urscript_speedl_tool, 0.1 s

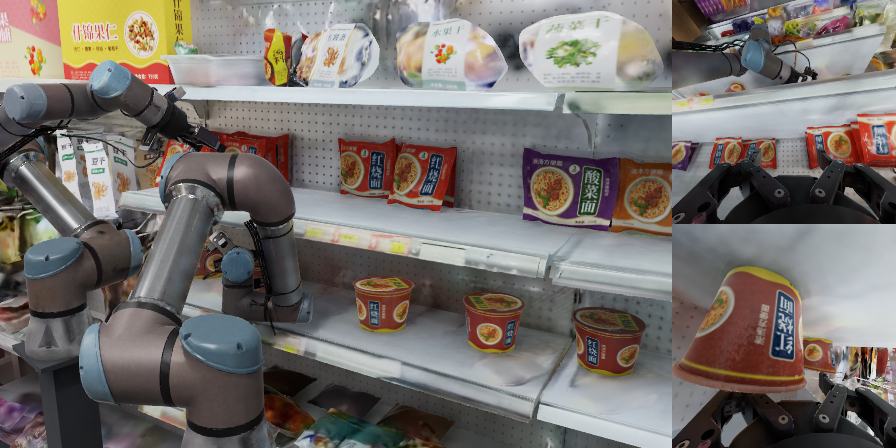R -272 516 1674, -13 22 97, -97 17 -17, 88. L -297 184 1468, 57 55 61, -73 0 68, 88. Camera 632, 0 24 97, 100 0 0

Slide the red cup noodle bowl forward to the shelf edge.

speedl(in_tool([0.008, -0.001, 0.004, 0.00, 0.00, 0.00]), a=5) # right
rq_move(0) # right
speedl(in_tool([0.000, 0.000, 0.000, 0.00, 0.00, 0.00]), a=5) # left
rq_move(0) # left
